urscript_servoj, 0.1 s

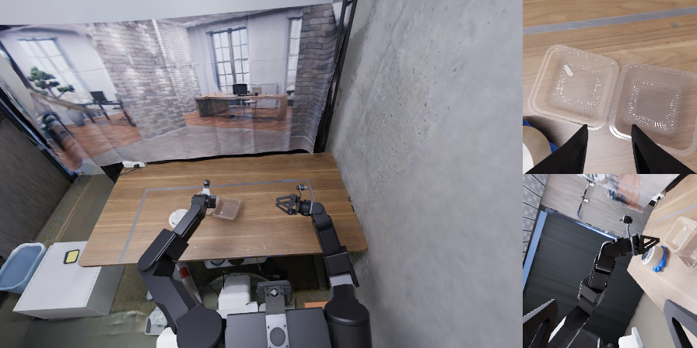R joints -37 19 14 -97 -109 -17 59, 498 -69 294, 27 96 4, 37 -7 -93, 98. L joints 64 -38 -63 74 66 24 -61, 630 273 145, 55 -6 -84, -12 -99 -1, 40. Camera -73 42 1156, 65 -4 -75, -7 -100 -1
servoj([-0.6427, 0.3351, 0.2512, -1.6908, -1.8944, -0.3019, 1.0337]) # right
rq_move(4) # right
servoj([1.1198, -0.6614, -1.1006, 1.2968, 1.1447, 0.4183, -1.0714]) # left
rq_move(153) # left

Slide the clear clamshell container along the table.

rq_move(0) # right
servoj([1.1207, -0.5890, -1.1369, 1.2337, 1.1562, 0.2705, -1.0473]) # left
